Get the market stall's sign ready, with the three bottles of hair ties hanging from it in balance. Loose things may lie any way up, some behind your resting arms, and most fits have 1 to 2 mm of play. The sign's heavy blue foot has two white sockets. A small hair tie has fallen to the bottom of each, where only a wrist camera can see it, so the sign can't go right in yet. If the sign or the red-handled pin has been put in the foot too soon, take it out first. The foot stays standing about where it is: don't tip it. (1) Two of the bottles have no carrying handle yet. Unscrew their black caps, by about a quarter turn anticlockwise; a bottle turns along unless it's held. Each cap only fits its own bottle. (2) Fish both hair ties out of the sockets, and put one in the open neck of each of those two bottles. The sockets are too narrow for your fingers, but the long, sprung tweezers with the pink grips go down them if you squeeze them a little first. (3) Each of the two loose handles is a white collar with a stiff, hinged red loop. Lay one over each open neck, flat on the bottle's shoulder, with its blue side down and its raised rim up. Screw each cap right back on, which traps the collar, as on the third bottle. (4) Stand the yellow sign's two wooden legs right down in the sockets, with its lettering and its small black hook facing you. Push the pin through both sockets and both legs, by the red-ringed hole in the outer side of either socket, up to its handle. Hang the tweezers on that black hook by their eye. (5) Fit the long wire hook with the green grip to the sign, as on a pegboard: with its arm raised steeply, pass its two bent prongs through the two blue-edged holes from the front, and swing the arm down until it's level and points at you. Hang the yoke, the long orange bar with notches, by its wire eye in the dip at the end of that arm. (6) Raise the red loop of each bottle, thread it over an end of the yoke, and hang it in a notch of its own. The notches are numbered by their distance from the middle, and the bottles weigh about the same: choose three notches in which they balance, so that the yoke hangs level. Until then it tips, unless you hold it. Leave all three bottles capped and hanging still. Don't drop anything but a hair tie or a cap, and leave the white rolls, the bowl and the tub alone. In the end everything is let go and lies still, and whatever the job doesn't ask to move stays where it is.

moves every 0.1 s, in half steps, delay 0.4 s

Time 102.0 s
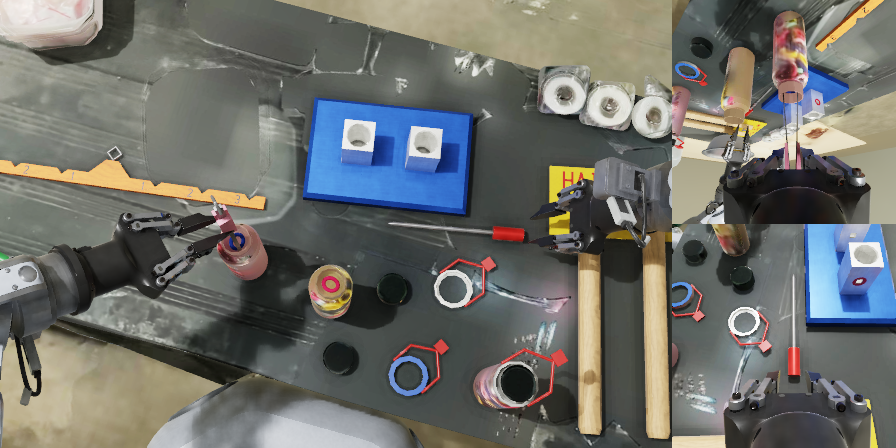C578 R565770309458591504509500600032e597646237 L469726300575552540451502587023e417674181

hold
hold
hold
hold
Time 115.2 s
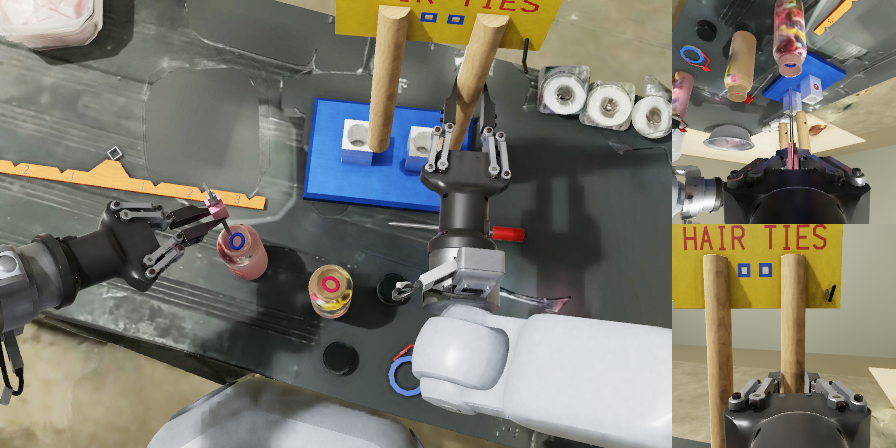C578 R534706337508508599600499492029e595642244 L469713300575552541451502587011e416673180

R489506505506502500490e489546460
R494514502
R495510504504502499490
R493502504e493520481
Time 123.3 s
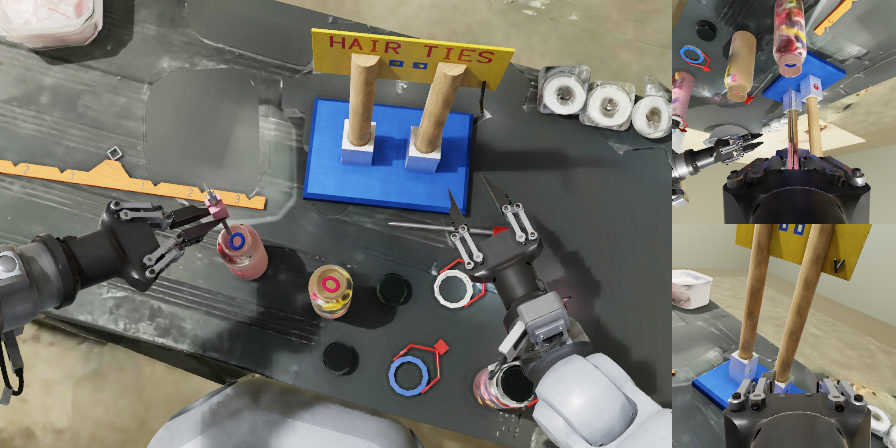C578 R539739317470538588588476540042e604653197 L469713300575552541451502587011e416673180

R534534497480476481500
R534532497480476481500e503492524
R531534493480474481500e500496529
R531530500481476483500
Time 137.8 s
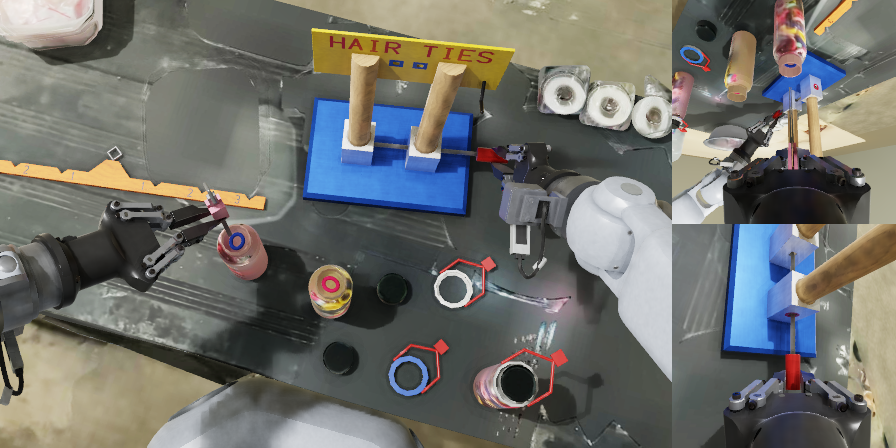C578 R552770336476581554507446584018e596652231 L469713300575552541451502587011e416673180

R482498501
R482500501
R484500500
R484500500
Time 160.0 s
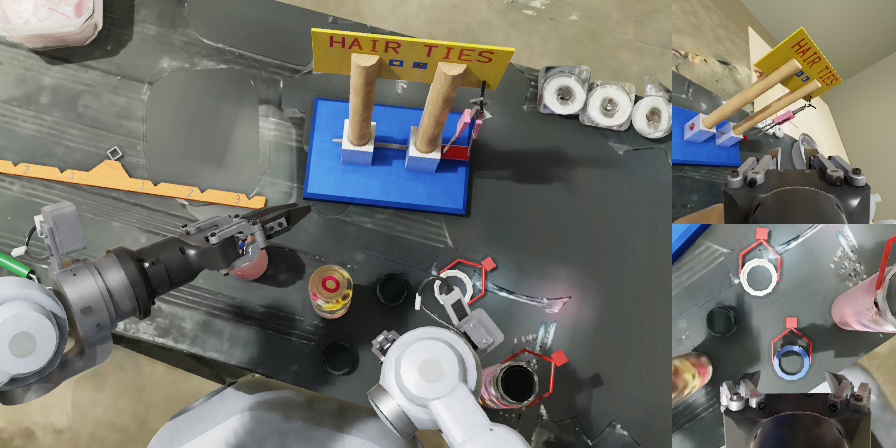C578 R524771260503600503565500424081e568680182 L491705300582535546551418472029e368655204

R501510502498500501500
R502514501
R501514504
R501514502
R500512500
R500514500500500500494
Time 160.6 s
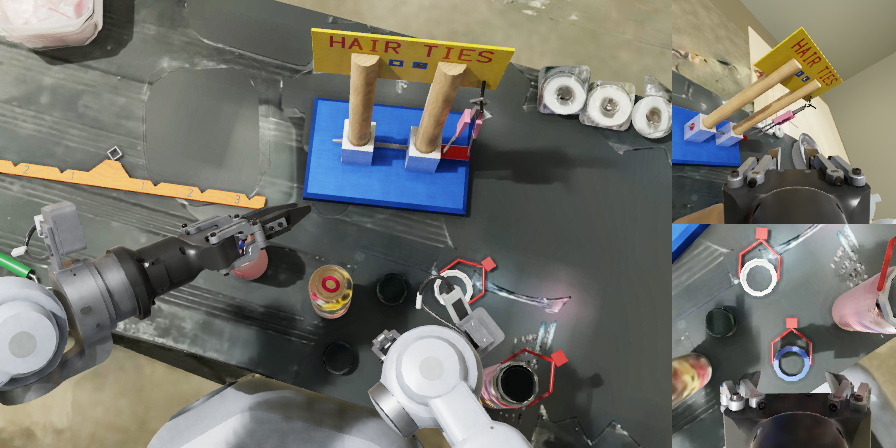C578 R524772261503600502565500424081e568680182 L491705300582535546551418472029e368655204

R499516502500500500494e507500511
R498514501e508498512
R502512501
R502514499
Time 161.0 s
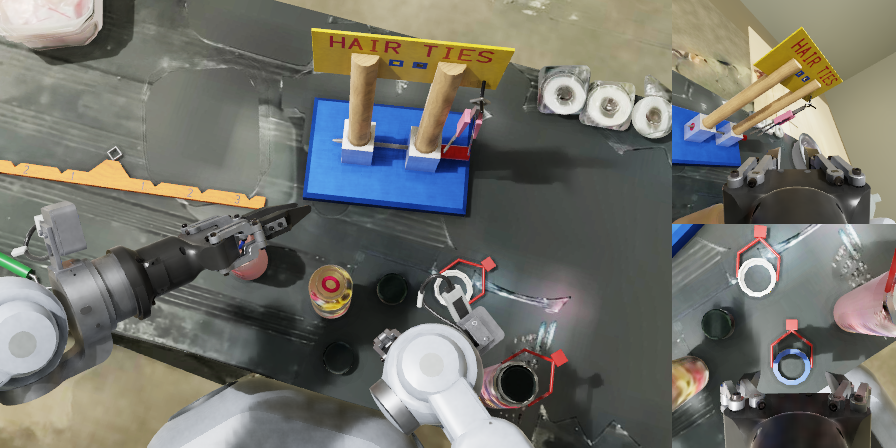C578 R525775261503600502565500424081e568680183 L491705300582535546551418472029e368655204

R502514499
R500514500
R500514500
R500514500
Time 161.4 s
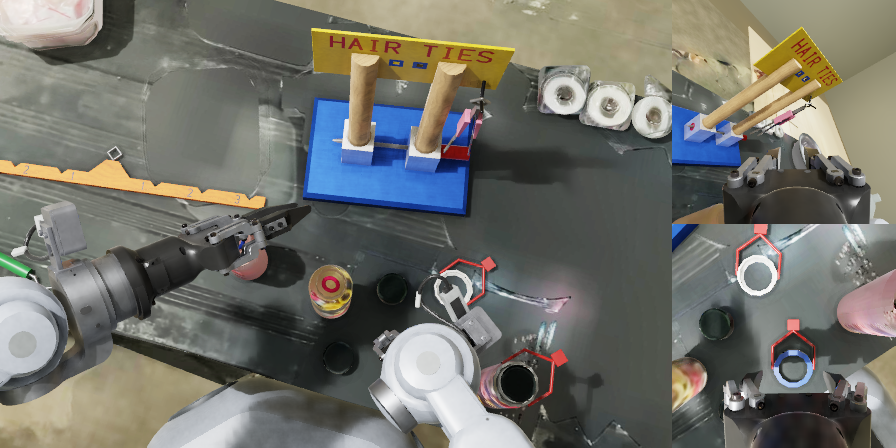C578 R525778261502600502565500424076e569680184 L491705300582535546551418472029e368655204

R498514501
R498514501
R498510501
R500510500
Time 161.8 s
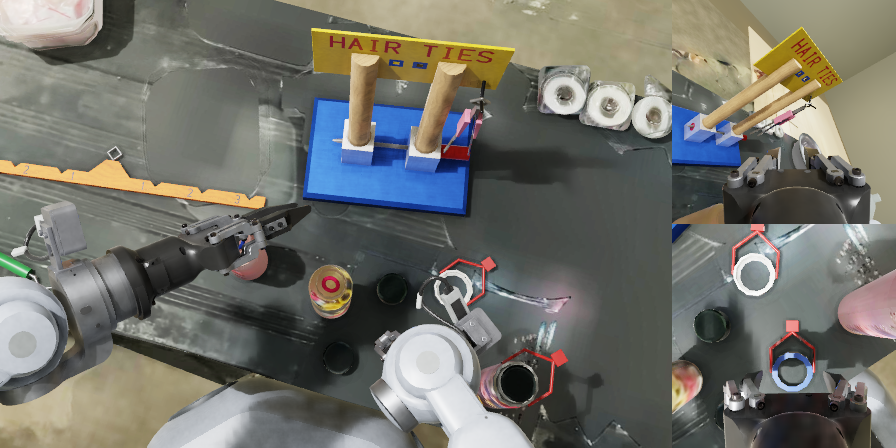C578 R525780261503600502565500424076e568680185 L491705300582535546551418472029e368655204

R498512501
R498512501
R498510499
R498510501
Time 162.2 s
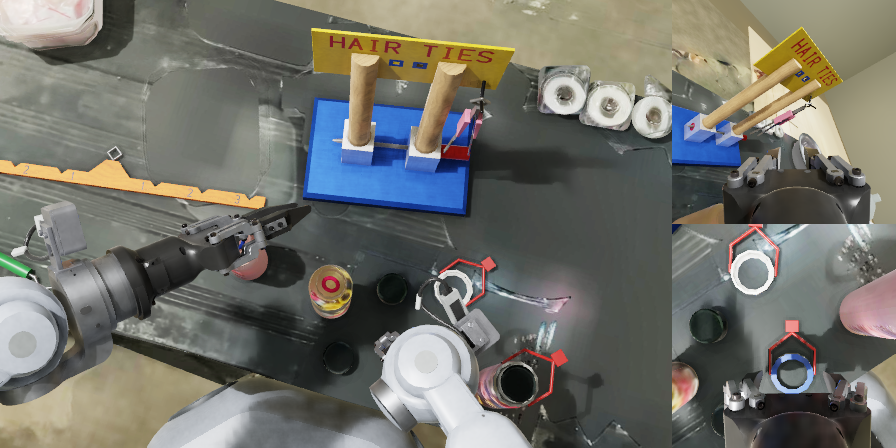C578 R525783261503600502565500424076e568680185 L491705300582535546551418472029e368655204

R500500500
R500500500
hold
hold
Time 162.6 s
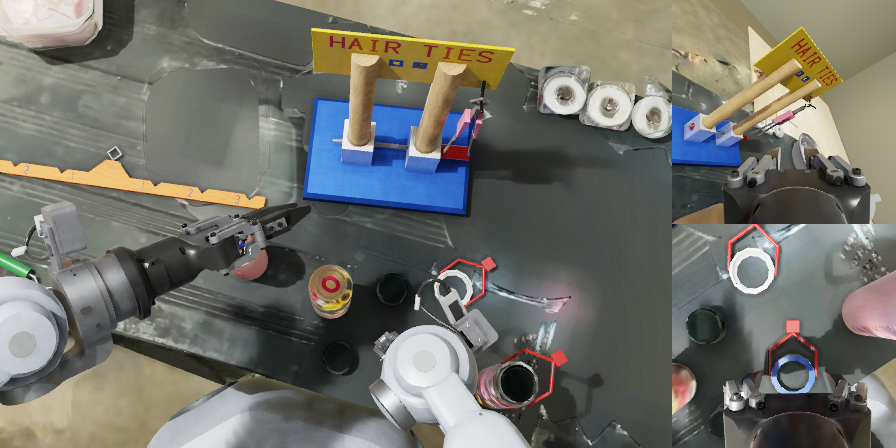C578 R525784262502600502565500424076e567681186 L491705300582535546551418472029e368655204

R499498496
R498494494
R497494497500498500460
R498498499501500502460
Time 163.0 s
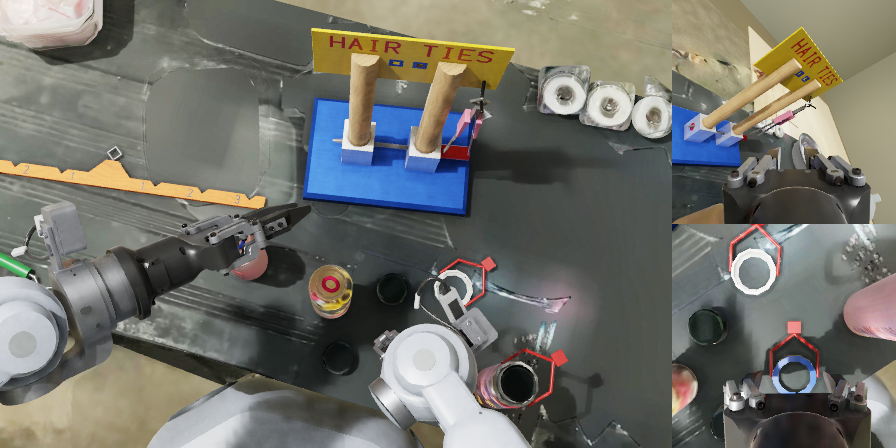C578 R525784262503600502565500424076e567681186 L491705300582535546551418472029e368655204

R499500498500500500460
R499500498500500500460
R499500498500500500460
R498500499500500500460
hold
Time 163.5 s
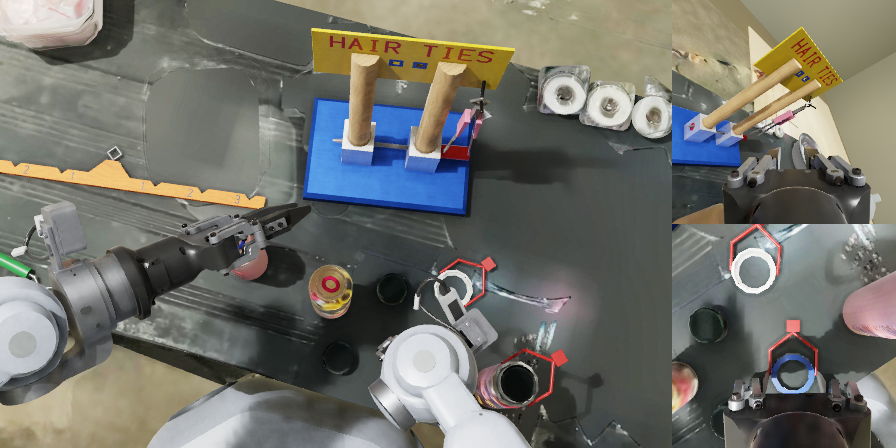C578 R525784262502600502565500424059e567681186 L491705300582535546551418472029e368655204

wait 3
R498470499502496501490 L495494495497502497509
R496440501507492502490 L490488492494504493509
R494424508509492504490 L483484492493506491506
R489426513518484505490 L481480491491506490510
R486430518527476507490 L476480490489506491509
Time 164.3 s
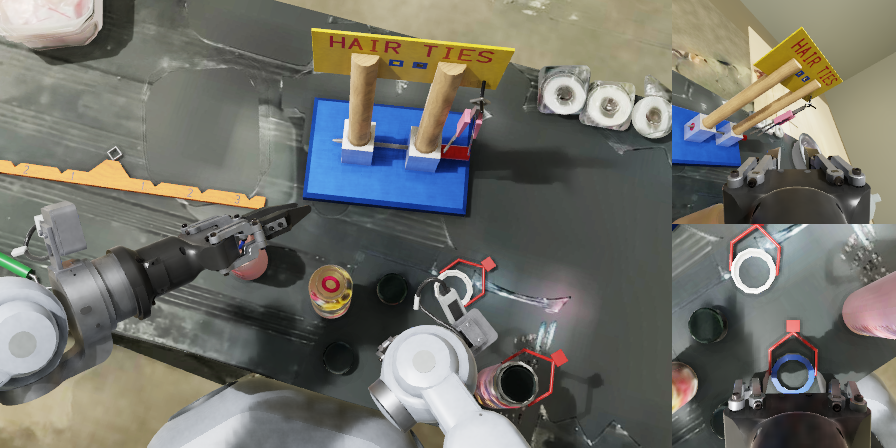C578 R525783261503600503565500424059e568680185 L491704300582535545550418472031e368655204

R484440511527474507490 L476478488490508488514
R480444512527474507490 L476478490490508488509
R483444513527472507490 L478480489489508489512
R482444511527472507490 L482478488490508488508e471464529
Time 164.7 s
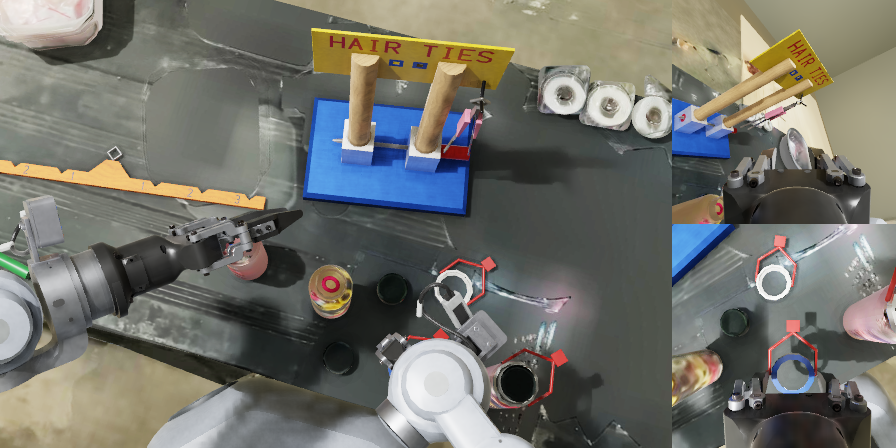C578 R524769263499599513572509431059e574676181 L488701298586532539543413475043e364651205

R485446512527474507490e540458470 L486478487490508488510e470462535
R482448509527474507490e536458471 L491482484489508489507
R486446510526474505490 L497480482488508487507
R487446512526474505490 L500478484488508487500e480474534
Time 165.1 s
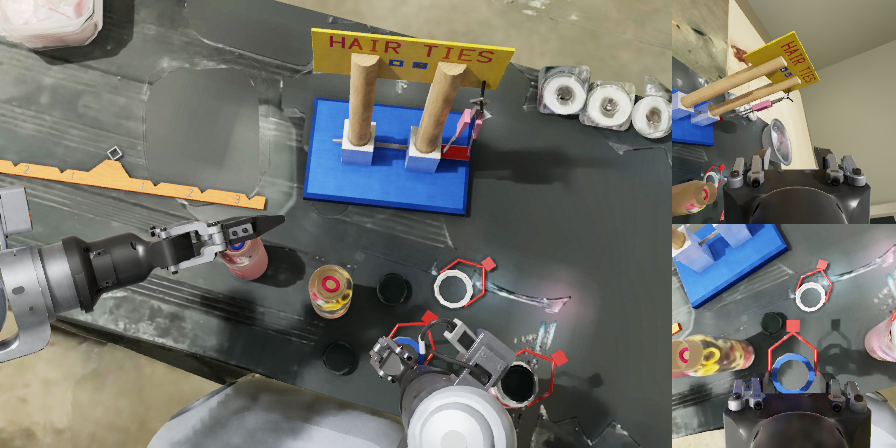C578 R520758267490594531583525450059e584668175 L484695295591526532533408480057e360646207

R484446511527474507490 L505478486489508489500e479470543
R486448510527474507490 L510478483490510488500
R488450510526474505490 L514476482490510486500
R486448510526474505490 L514476484489508489500e491488536
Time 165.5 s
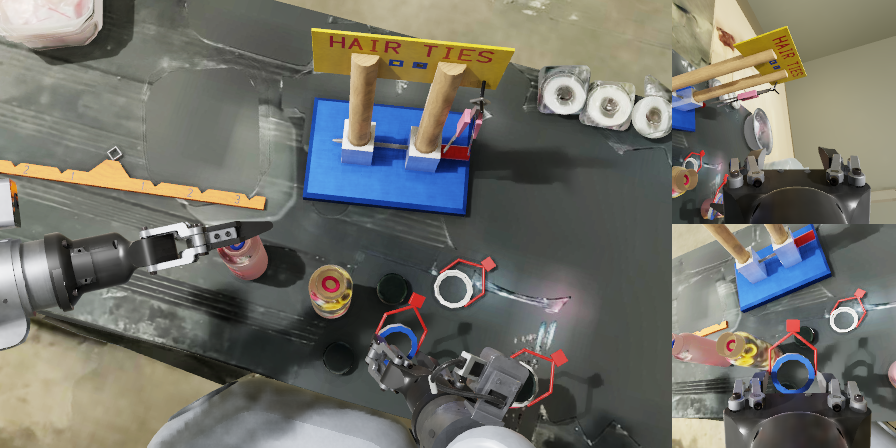C578 R517747270479586547589537472059e593659170 L483691292595519525523404486067e356641212

R486448510526474505490 L517474485489508489500e489482542
R487448512526474505490 L519474480490510486500
R489448513527474507490 L519474480490508486500
R489450513529474507490 L519476485490508486500e498496532
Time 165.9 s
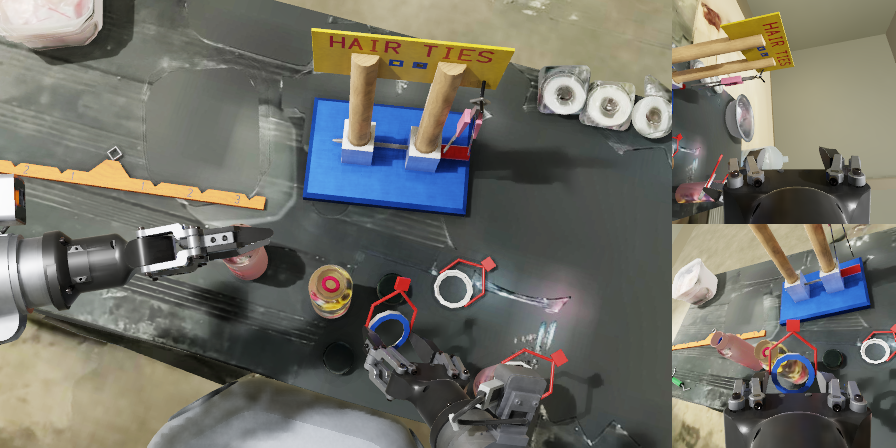C578 R514736273465574558590545498059e601649169 L485686289598512517513401492068e354638218

R494454514528476503490e513478501 L512484490493504491500e495484541
R491454513526476503490 L503498497
R494450516526476505490
R497452518526476505490 L502496499
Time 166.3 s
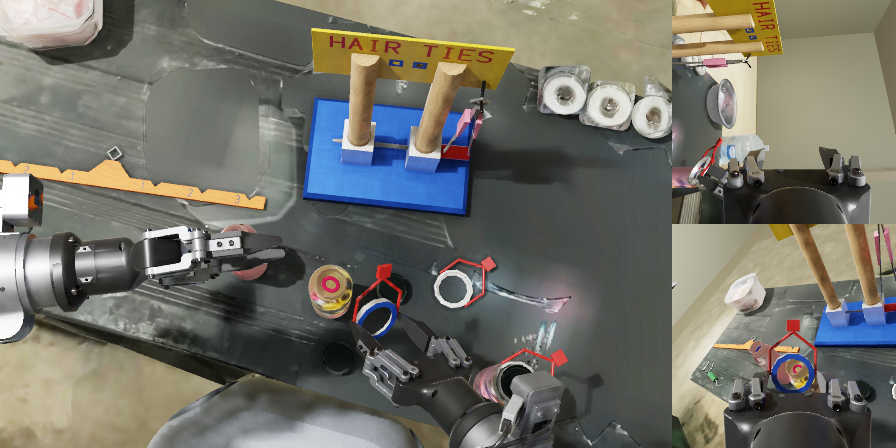C578 R510724275449559563585547525059e606642170 L488681285599503511503400500068e353637223

R495452518528476505490 Le495484526
R495452518528476505490 Le494480531
R495452518526476505490
R495450520528476505490
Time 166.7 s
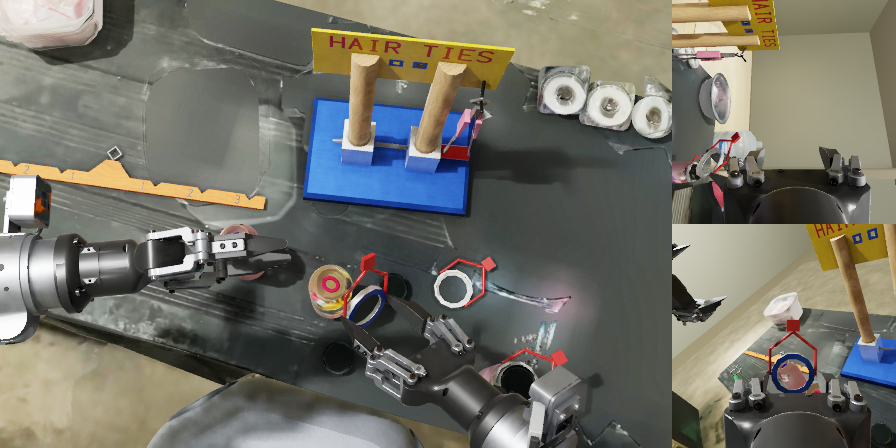C578 R506713277435544562576543549060e608638171 L489680284600502510502400501068e352634228

R493450521528476505490
R493450521528476505490 L502496501e498490517
R493448521528476505490 Le497488519
R493450521528476505490
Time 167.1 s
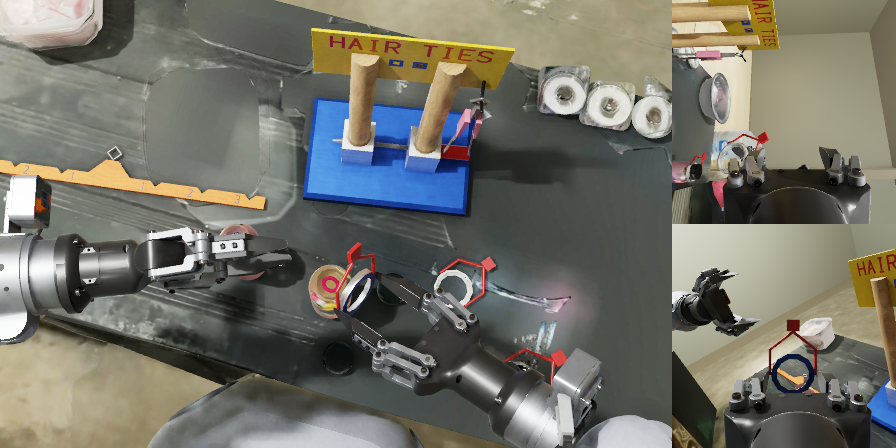C578 R504703279422528556563535570060e609639174 L489680284600502510502400501068e352632232

R495454518526478505490e486534525
R497462518522482504490e486532523
R498468517518486503490
R501482512511492501490
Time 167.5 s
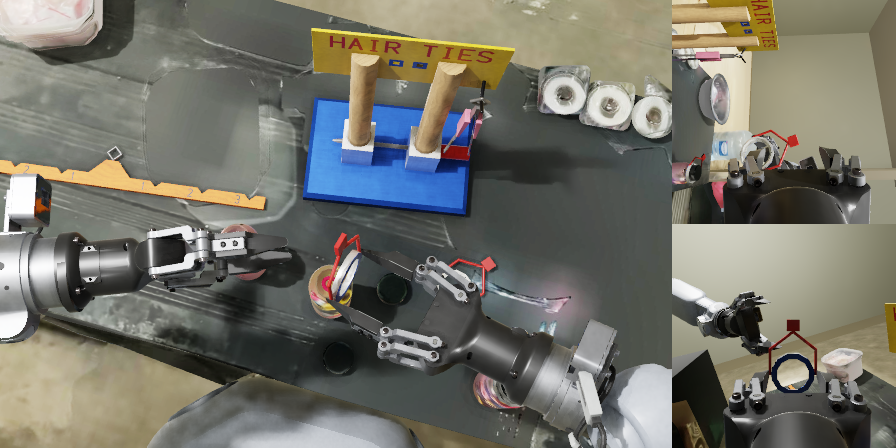C578 R501692282411514544546521586060e608642179 L489680284600502510502400501068e351630234

R501486510508494500490 Le498492515
R498484507508492500490 Le498490515
R498482509509492502490
R500486508509494502490
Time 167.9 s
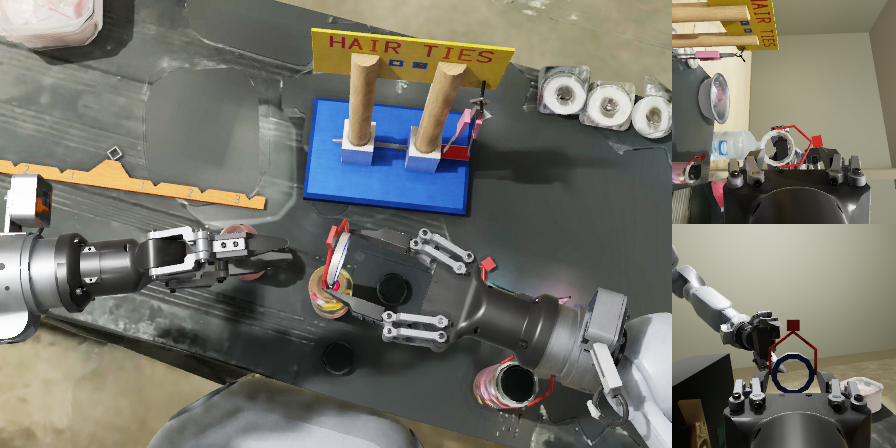C578 R499685284406505534534510593060e606648183 L489680284600502510502400501068e351630234

R500486508509494502490
R498486507509494502490
R500486508508494500490
R502492506
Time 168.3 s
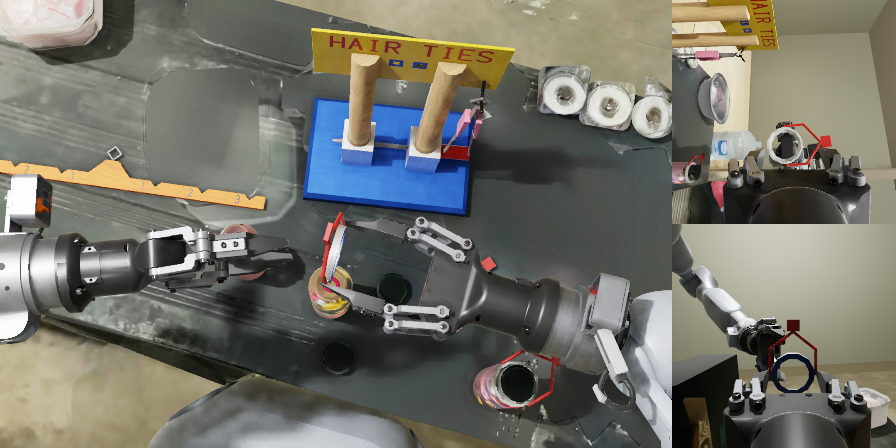C578 R498682284404503529529505596060e605650186 L489680284600502510502400501068e351629236

R504496505 Le500494508
Le500494508
hold
hold
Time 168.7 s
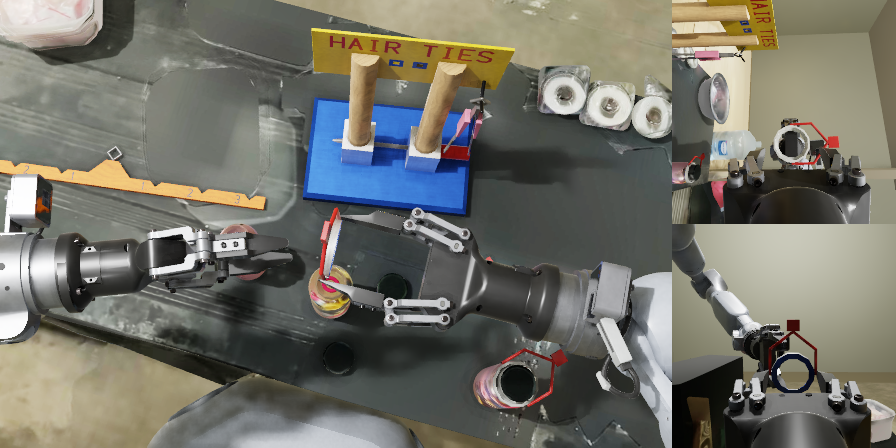C578 R498679285403501525525500597060e604651189 L489679284600502510501400501068e351629236

hold
hold
L515500502
L530500502501498502500
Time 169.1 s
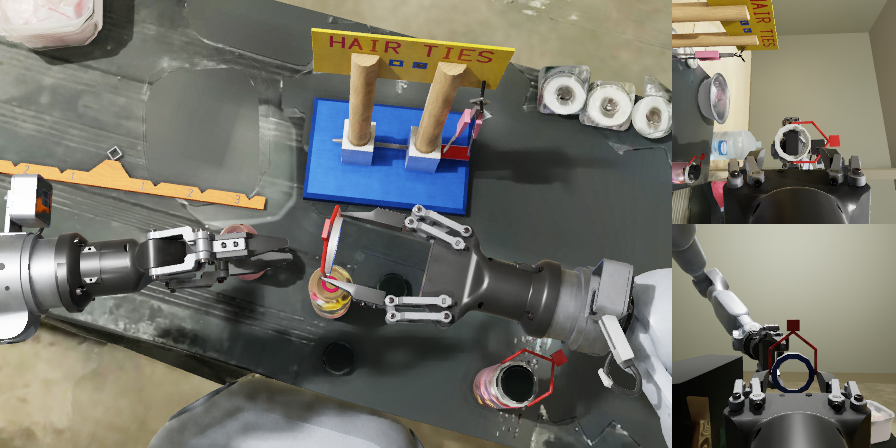C578 R498679285403501524524500597060e604651189 L489679284600502510501400501068e351629237

L531496500
L527494499501498502500
L519498501
L516498500
L515502502
L515502502
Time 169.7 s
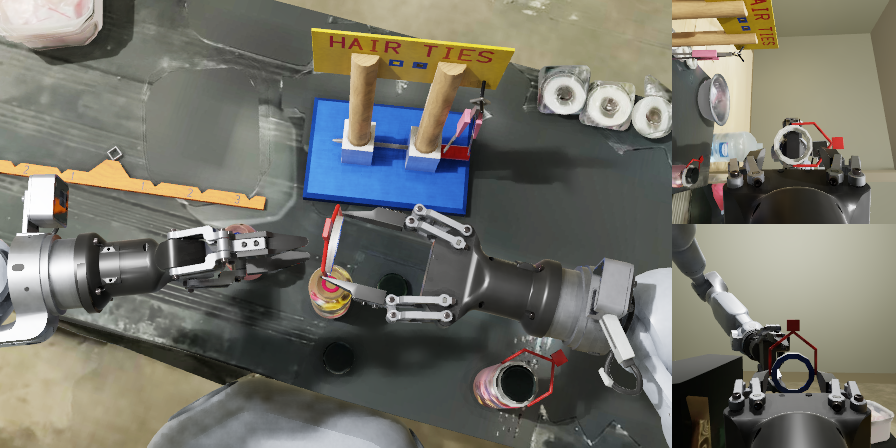C578 R498679286403501524524500597060e604651189 L494679285599503511503400501068e352632236

L515502502
L515502500
L508502500500498500460
L502502499500500500460
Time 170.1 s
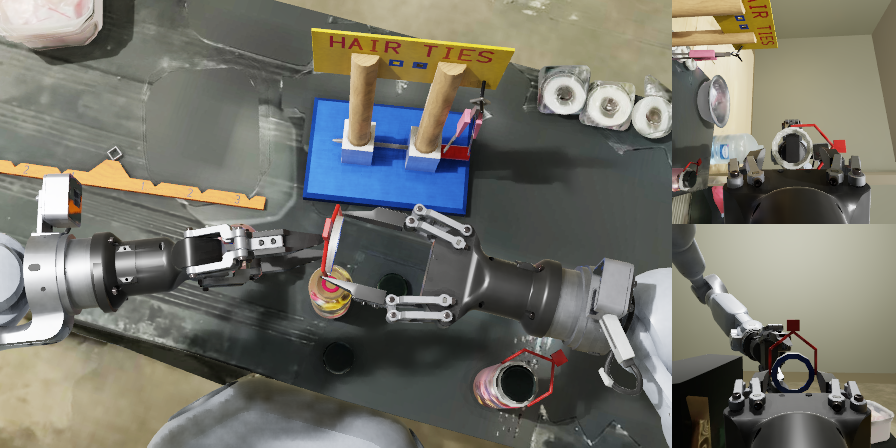C578 R498679286403501524524500597060e605651189 L497679285599503511503400501068e353635236

L501502496500500500460
L501502496500500500460
L501502496500500500460
L501502498500500500460
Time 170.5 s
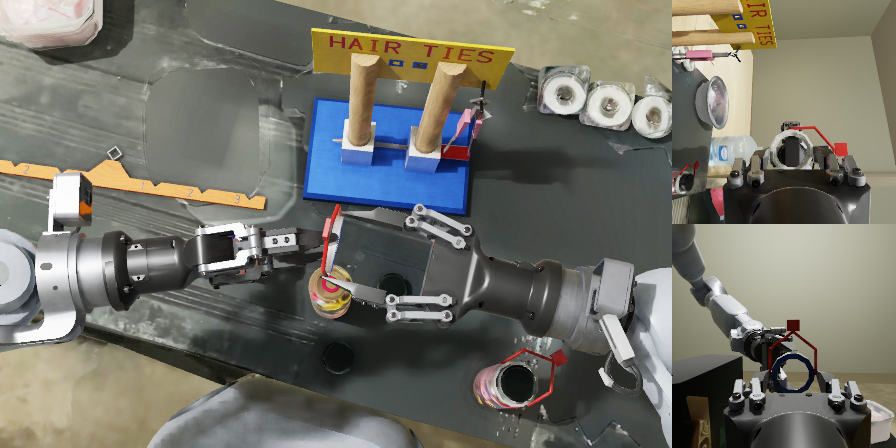C578 R498679286403501524524500597060e605651189 L499679286599503512503400501054e355637235

hold
hold
hold
hold
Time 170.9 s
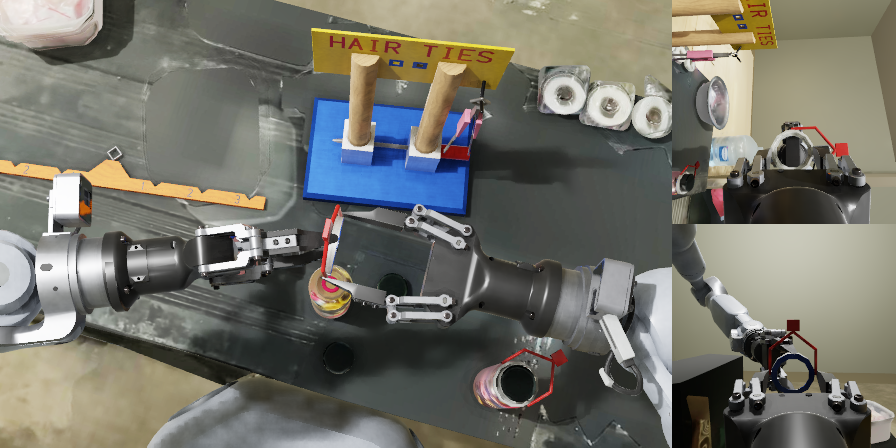C578 R498679285403501524524499597060e605651189 L499679285599503512503400501051e355638235

R500500500500500500514
R500500500500500500514
R500500500500500500512
hold
R511500495 L469508500505506503490
R521500494 L442516499512510505490
R522502498500502500500 L444524509512506507490
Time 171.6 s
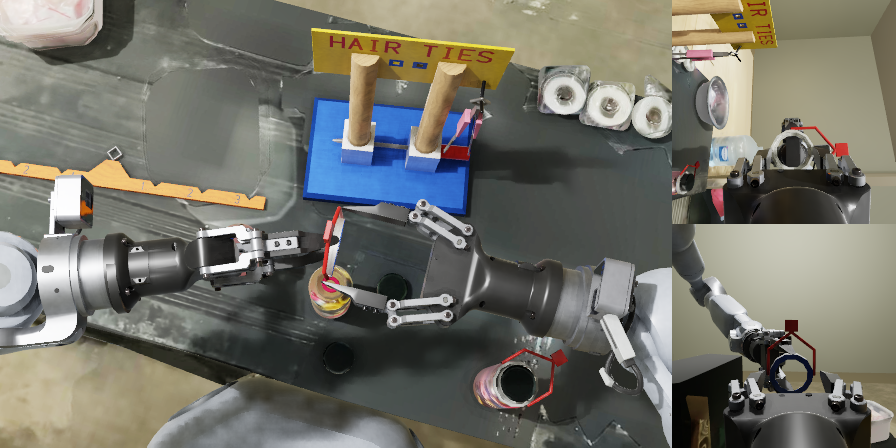C578 R498679286403501525525499597070e605651189 L500679285599503512503400500051e354637235

R523502494 L462530513517510508490
R528502490 L469536515526518512490
R535504490 L470542527530518512490
R535504490 L472540526530518510490
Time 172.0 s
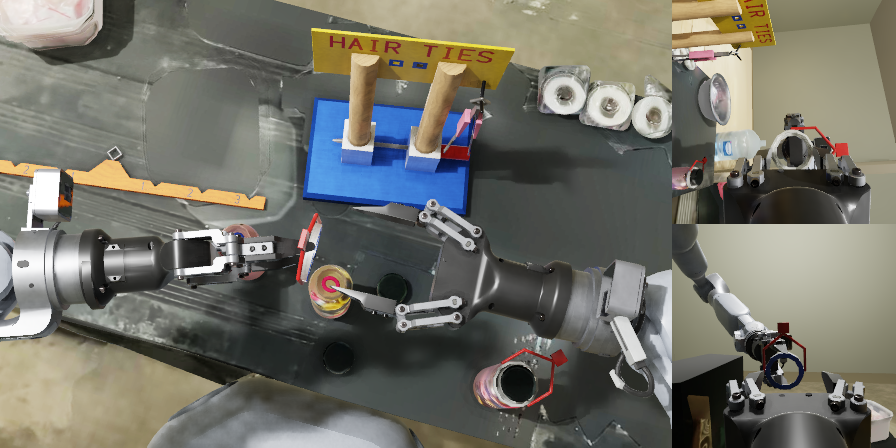C578 R500679285403501524524499597072e605650189 L494680284600503508504400496051e353633236

R533502491 L473540524530518510490e511508532
R533502491 L474540526530518510490e510504535
R521502494 L474540526530520510490
R508504498 L474540526530520510490
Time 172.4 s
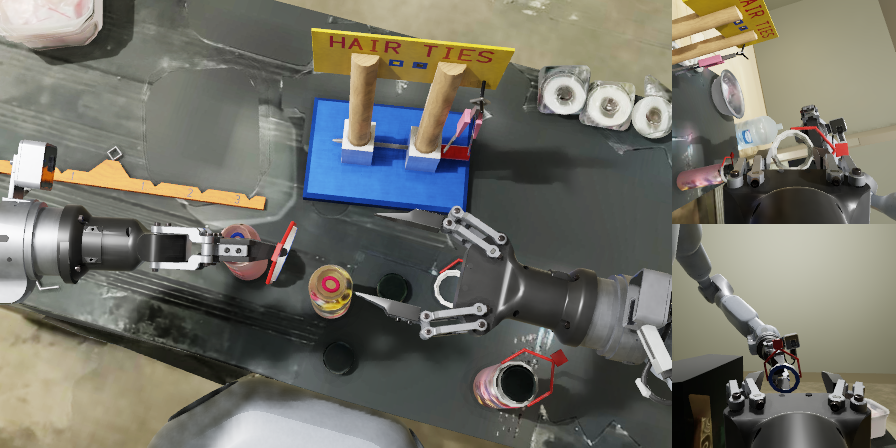C578 R505679284403500525525499597072e607647187 L488687285599510497509403479051e353632239

L474540526530518510490
L476540525530518510490
L475538523530518510490
L476536525529518509490e510500530
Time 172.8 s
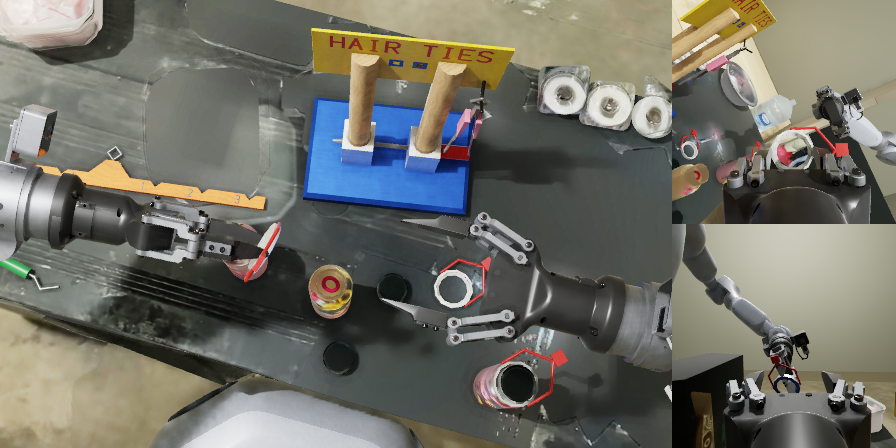C578 R511679282403501525525500597072e608644185 L483695288597519485511410457051e355635245

L475536523527520509490
L475538521528520511490
L477538523530520510490
L477538523530520510490
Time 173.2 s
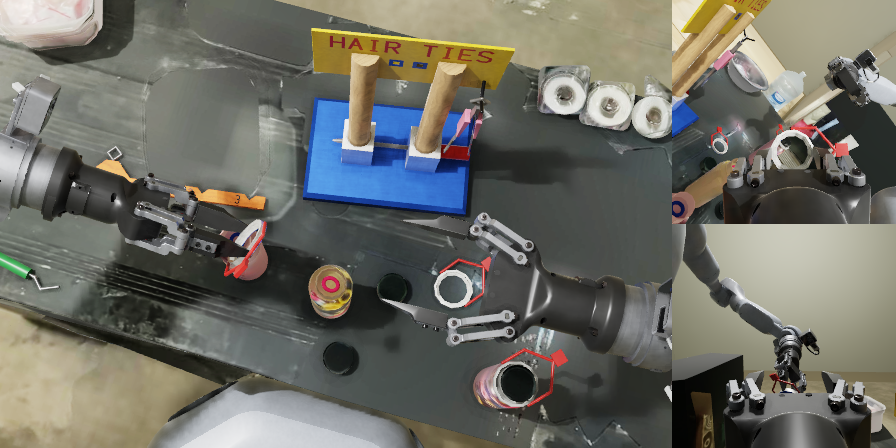C578 R511679282403501525525500597072e608644185 L477705291592532476509424435051e358637249

L477536523529518509490
L477536521529518509490
L474538520530520510490
L477536521530520510490
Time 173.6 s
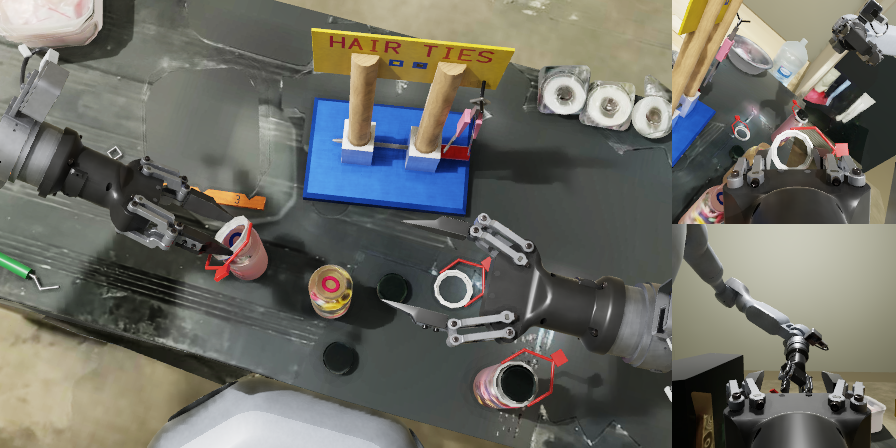C578 R511679282403501525525500597072e608644185 L472713294584545470503440420051e360637254

L477534521527520509490
L479536520527520509490
L477536521530520510490
L477536521530520510490
